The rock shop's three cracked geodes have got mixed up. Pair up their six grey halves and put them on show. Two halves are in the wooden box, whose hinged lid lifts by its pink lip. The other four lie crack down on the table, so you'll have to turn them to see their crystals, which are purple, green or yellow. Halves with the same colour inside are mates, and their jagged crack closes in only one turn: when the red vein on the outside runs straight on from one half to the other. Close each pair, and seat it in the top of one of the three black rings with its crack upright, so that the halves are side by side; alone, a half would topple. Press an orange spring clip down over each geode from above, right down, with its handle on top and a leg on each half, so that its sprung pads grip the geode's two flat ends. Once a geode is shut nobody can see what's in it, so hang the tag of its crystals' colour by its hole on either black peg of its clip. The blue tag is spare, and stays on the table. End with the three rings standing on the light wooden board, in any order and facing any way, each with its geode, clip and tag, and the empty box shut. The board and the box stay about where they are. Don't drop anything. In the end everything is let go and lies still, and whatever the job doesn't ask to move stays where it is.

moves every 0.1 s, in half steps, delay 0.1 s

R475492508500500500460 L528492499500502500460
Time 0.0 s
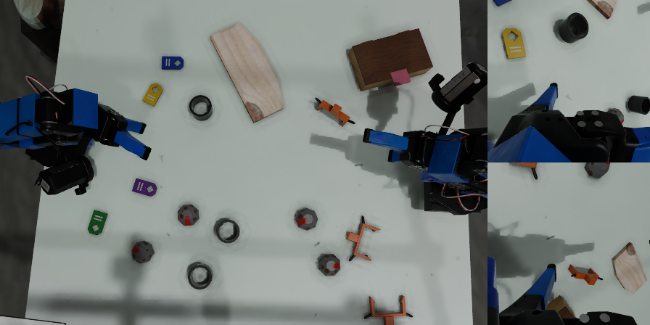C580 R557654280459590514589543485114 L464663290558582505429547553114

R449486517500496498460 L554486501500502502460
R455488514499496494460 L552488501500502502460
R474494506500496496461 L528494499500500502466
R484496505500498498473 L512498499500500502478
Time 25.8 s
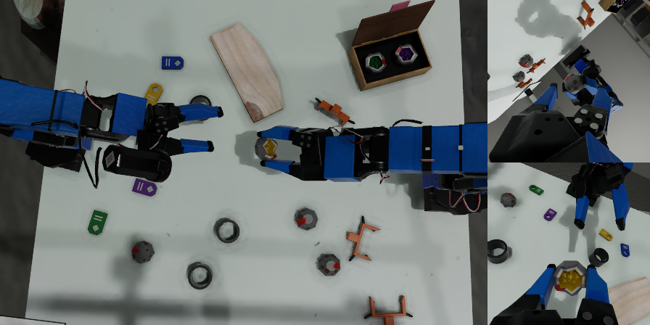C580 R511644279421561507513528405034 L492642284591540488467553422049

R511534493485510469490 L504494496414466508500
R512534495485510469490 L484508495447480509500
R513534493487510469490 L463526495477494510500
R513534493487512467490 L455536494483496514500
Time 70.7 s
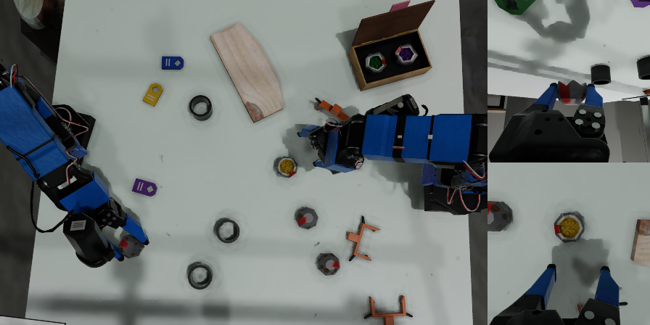C580 R533665282485599503549510413047 L459661243538565434415497448037

R480508484497490490500
R463516471496482480500
R472510476499486490500
R474508482499492492500
R470508481499492490500
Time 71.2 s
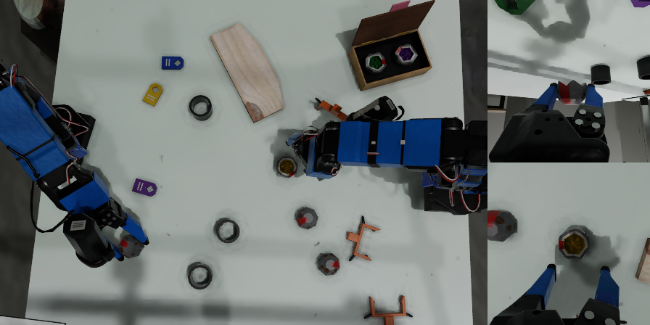C580 R528668279496600501555503417047 L459661243538565434415497448037

R472508482499494494500
R485510489
R493514493500498498500
R495516494
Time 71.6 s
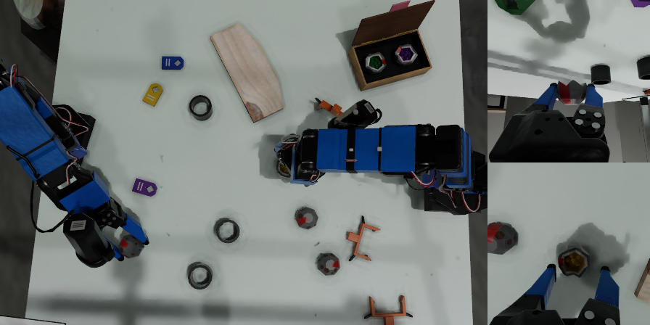C580 R524670277501600500559499419047 L459661243538565434415497448037

R498514496
R496512496
R498514496
R500514496
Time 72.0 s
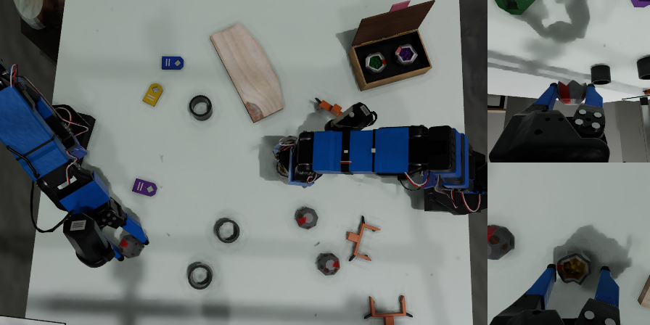C580 R524673277502600500559499419047 L459661243538565434415497448037

R500514496
R498512496
R500506496
R500500496
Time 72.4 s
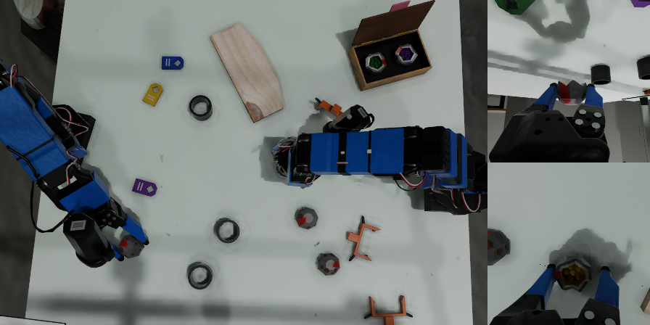C580 R524675277501600500559499419047 L459661243538565434415497448037

R498500496
R498500496
R498500496
hold
hold
